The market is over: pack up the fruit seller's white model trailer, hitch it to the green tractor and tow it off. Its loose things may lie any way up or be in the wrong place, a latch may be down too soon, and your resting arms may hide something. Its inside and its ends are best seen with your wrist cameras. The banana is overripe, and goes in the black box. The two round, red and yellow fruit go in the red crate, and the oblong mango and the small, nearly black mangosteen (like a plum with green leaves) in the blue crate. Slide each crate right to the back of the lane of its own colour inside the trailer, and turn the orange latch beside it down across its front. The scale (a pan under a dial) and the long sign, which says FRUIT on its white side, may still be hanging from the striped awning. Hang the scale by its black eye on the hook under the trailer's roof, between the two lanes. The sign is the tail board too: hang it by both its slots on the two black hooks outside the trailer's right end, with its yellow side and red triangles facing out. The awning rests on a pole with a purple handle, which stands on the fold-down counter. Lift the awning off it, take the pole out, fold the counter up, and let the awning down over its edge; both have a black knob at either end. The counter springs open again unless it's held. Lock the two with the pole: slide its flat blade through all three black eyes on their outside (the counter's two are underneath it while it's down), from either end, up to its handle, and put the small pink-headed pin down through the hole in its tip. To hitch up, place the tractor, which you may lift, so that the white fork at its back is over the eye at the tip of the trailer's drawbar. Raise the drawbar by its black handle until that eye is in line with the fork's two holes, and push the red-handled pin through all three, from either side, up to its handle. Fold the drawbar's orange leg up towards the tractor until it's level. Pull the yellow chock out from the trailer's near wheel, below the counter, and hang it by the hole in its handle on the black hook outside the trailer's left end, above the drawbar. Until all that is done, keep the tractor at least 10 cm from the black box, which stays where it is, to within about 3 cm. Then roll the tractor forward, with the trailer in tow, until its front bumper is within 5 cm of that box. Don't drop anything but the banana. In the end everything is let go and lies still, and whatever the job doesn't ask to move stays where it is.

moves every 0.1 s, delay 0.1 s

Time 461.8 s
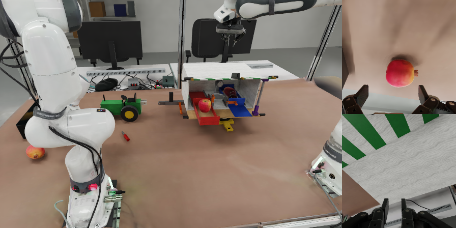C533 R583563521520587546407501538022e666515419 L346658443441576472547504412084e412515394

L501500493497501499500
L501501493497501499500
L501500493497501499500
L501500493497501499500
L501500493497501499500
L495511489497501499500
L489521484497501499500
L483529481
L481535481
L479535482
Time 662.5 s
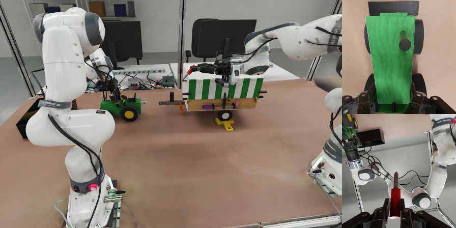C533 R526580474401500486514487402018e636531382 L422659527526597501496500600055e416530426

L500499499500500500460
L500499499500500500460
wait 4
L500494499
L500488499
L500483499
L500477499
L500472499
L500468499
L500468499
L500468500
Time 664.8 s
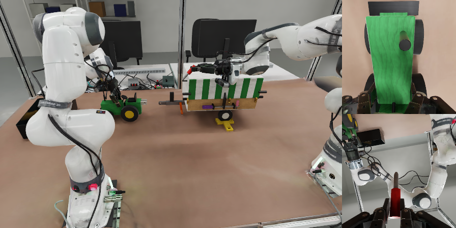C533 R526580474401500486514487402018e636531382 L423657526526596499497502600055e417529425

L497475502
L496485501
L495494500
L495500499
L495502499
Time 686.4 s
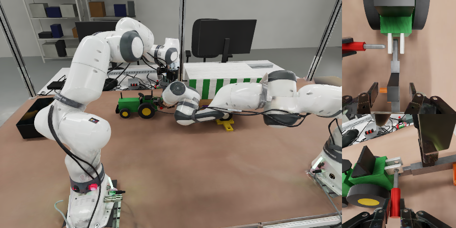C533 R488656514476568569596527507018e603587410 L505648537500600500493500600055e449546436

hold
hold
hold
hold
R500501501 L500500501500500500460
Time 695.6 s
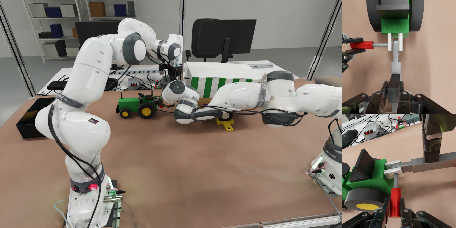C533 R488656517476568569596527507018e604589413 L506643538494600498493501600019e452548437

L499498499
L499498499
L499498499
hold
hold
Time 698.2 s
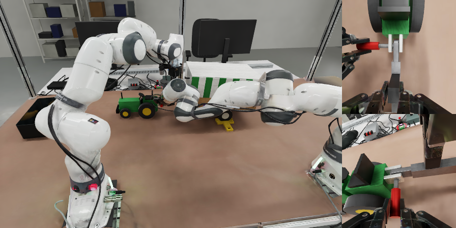C533 R488655521475569568596527507018e604589416 L506643538494600499493501600019e452548437

R499502499
R499502499
R499502499
R499502499
R499502499
R499502499
R499502499
R499502499
R499502499
R499502502501499500490
R499502506
R500502510
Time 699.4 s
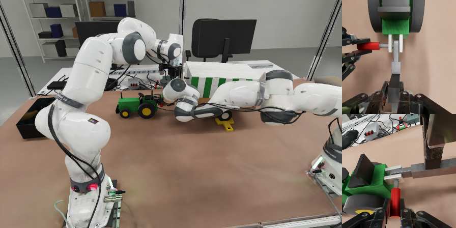C533 R488655521475569568596527508018e604590417 L506643538494600499493501600019e452548437

R500502514 L502500499
R501502516 L503500499
R501502517500499500490 L503500500
R501503516 L503500500
R501503516 L503500499
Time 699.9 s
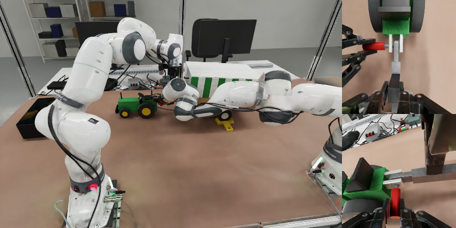C533 R487655525474568568596527510018e605591420 L506643538494600499493501600019e451548437

R502503512 L503500500
R502503508 L503500500
R502503505 L503500500
R503503504 L503500500
R503503504 L503500499
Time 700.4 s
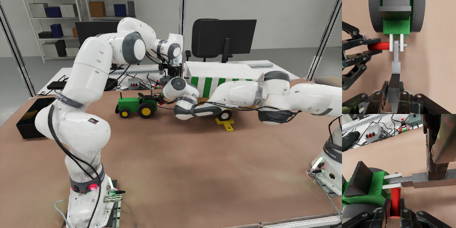C533 R487655527473568568596528510018e605592423 L506643538494600499493501600019e451548437

R503503504 L503500500
R503503504 L503500500
R503503504 L503500500
R503503504 L503500500
R503503504 L503500500
R503503504 L503500500
R503503503 L503500500
R503502503 L503500500
R503502503 L503500500
R503502503 L503500500
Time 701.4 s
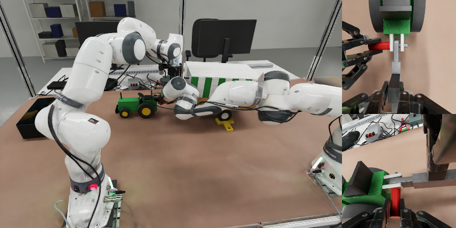C533 R487655527473568568596528510018e605593423 L506643538494600499493501600019e451547436

R502501501 L501500500
R500500500 L500500500
R500500500500500500528 L500500500500500500527
R500500500500500500528 L500500500500500500527
R500500500500500500528 L500500500500500500527
R499499499500500500519 L499503499500500500518
R497498495500499500508 L498510497499500500507
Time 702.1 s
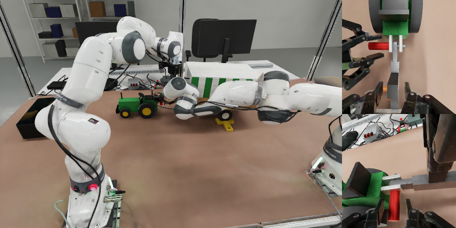C533 R488656528474568568596527509046e605593424 L506639539495600500492500600046e451547436

R496497494 L498515496
R496497493 L498516496
R496497493 L498516496
R496497493 L498516496
R496497493 L498516496
R496497493 L498515497
R496497494 L499511499
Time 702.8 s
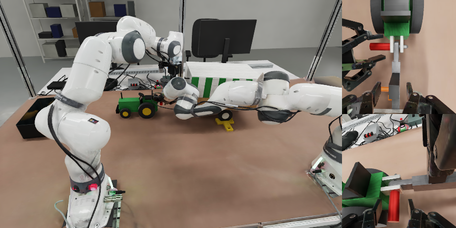C533 R488656528474569568596527510046e605593424 L506641538494600498492501600045e451547436

R497497494 L500507502
R497498494 L500503504
R498498495 L501500504
R498498495 L501499504
R498498495 L501499504
R498498495 L501499504
R498498495 L501499504
R499498496 L501499503
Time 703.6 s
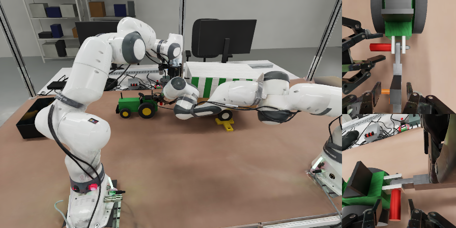C533 R487656527474568568596527510046e605593424 L506643538494600498492501600045e451547436

R500498498 L500500502
R501498500
R501498501
R501498501
R501498501
R501498501
R501498501
R501498501
R501498501
R501498501
R505490493
R508483486
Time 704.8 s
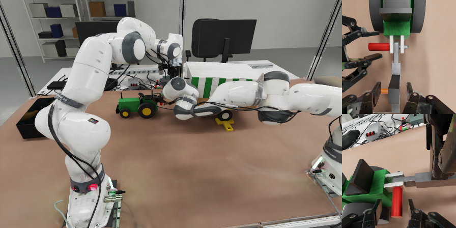C533 R487656526473568568596527510046e605591422 L506642538494600499492501600045e451547436

R512475477
R515471470
R519472464 L501489500
R521474462 L501477500
R521484453 L502464500
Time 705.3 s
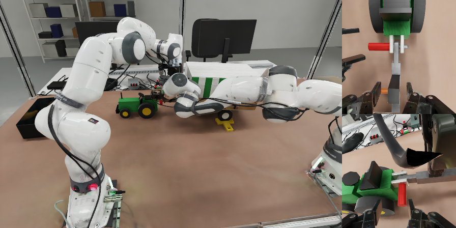C533 R488646517473568568596528510046e604582410 L506642538495600499492500600045e451547436

R520492446 L502454499
R520497437 L501450493
R520499432 L501450489499501502500
R524494439 L497457475500503504500
R528490448 L493462463500504506500
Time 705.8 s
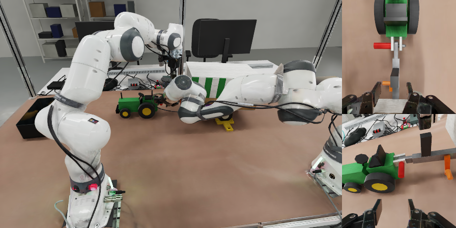C533 R491643493474569567596525512046e607571392 L507627538495600500493500600045e450543433

R536482464498502501500 L487469455500510510500
R542477476496502501500 L480474450501515515500
R554467488493501500500 L474478449502523520500
R563461495491499498500 L472480450502529523500
R572457499490498496500 L470483451501533525500
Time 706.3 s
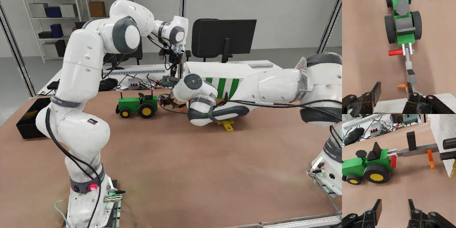C533 R504634484475571566596525509046e616558379 L503618524481598504515499599045e449533423

R578456499489497495500 L468485454500534527500
R580458498488496495500 L467487457499534527495
R582462497488496494500 L466487460498534528495
R581467496488495494500 L466488464497534528494
R579471496488495494500 L467488468497534528500
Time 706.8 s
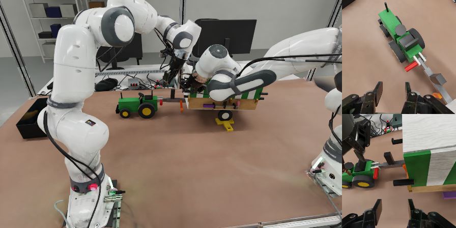C533 R531614489478579557597522507046e634535380 L494616510456588516555513582040e447525412

R572476495488495494500 L469488472496534528500
R566480495488495495500 L470489475496533529500
R560483496489496495500 L472489478495532530500
R556483498491496495500 L473489481495532530500
R559481501492496495500 L475489485494531531495
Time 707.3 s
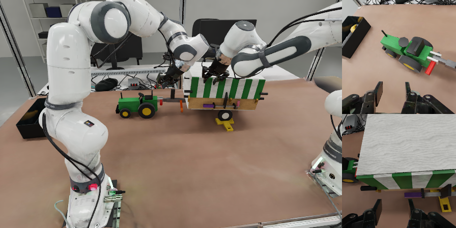C533 R558604490481587545598518507046e656520383 L486617501438572532575542551039e446521405

R562478503492496495500 L476490488494531532495
R567476504492496496500 L478490491493529532494
R572474506492497496500 L481490494493529533500
R573473507494498496500 L484490497492528534500
R572472505495499496500 L487490500492527534500
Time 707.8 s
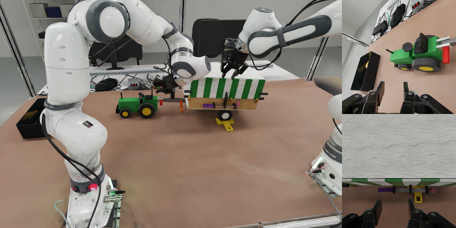C533 R583598493485594530599513509046e668516382 L478619498429551549564575515033e447520402

R574473503496499495500 L490490503492526534500
R576475502495498495500 L492492506492525535500
R580479503495498495500 L495493508492524536500
R582482504494498496500 L498496510492523537500
R583486505493498496500 L501497511492521537495
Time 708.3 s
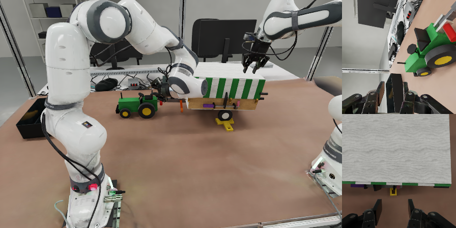C533 R613593497491598518599507511046e673517378 L473621499430529565526596486033e449521403

R584489506493498495500 L503497512492520538495
R585493508493499494500 L506496512492519538494
R586496509494499493500 L508495513492519538500
R581498509495499492500 L510494512493518539500
R574499509495498492500 L510494512493518539500
